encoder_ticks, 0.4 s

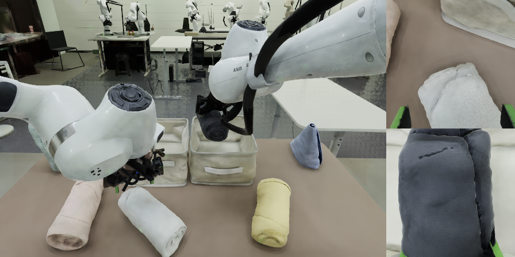R joints 23 3 6 -114 -2 143 27, 586 -84 200, 38 20 -90, 12 -98 -17, 68. L joints 4 -29 -49 -148 4 138 -68, 365 137 112, 39 19 -90, 38 -92 -3, 87. Camera -111 -30 556, 87 1 -49, 2 -100 1
2313,2086,2121,746,2028,3670,2351,68,2089,1721,1491,364,2088,3616,1269,87

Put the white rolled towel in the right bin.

2313,2146,2107,818,1983,3666,2465,28,2162,1737,1355,479,2050,3447,1010,87
